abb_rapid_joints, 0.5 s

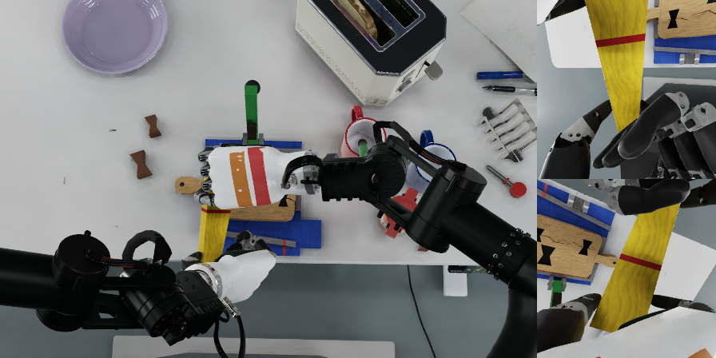R joints 88 -26 -5 78 -117 -23 32, 379 37 270, 0 39 -92, -37 86 36, 44, tips -51 101 197, -57 163 213, -54 106 159, -75 108 152, -95 111 146. L joints -110 22 10 -119 128 -34 -17, 281 49 241, 19 46 -87, -3 -88 -48, 27, tips 34 111 188, 39 172 196, 42 129 142, 58 138 132, 77 145 123. Camera 166 -37 1260, 22 1 -97, 3 -100 0
T_ROB_R: MoveAbsJ [88.3,-26.3,-5.4,78.1,-117.0,-23.3,31.6], vmax, fine, tool0;
T_ROB_R: g_MoveTo 44.4;
T_ROB_R: Set_thumb [-51.4,100.5,197.2];
T_ROB_R: Set_index [-57.2,163.3,213.1];
T_ROB_R: Set_middle [-54.5,106.2,158.5];
T_ROB_R: Set_ring [-75.0,107.6,151.6];
T_ROB_R: Set_little [-95.5,111.2,145.7];
T_ROB_L: MoveAbsJ [-109.8,21.7,9.5,-119.1,128.2,-33.6,-17.4], vmax, fine, tool0;
T_ROB_L: g_MoveTo 27.3;
T_ROB_L: Set_thumb [34.3,111.4,188.2];
T_ROB_L: Set_index [38.7,172.2,196.3];
T_ROB_L: Set_middle [42.2,128.8,141.8];
T_ROB_L: Set_ring [57.6,137.9,132.1];
T_ROB_L: Set_little [77.0,145.4,122.8];

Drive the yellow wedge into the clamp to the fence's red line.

T_ROB_R: MoveAbsJ [88.3,-26.1,-5.4,78.0,-117.0,-23.2,31.5], vmax, fine, tool0;
T_ROB_R: g_MoveTo 0.0;
T_ROB_L: MoveAbsJ [-109.9,21.7,9.5,-119.1,128.3,-33.5,-17.4], vmax, fine, tool0;
T_ROB_L: g_MoveTo 45.4;
T_ROB_L: Set_thumb [34.0,106.9,188.6];
T_ROB_L: Set_index [38.2,177.3,196.9];
T_ROB_L: Set_ring [57.6,137.9,132.0];
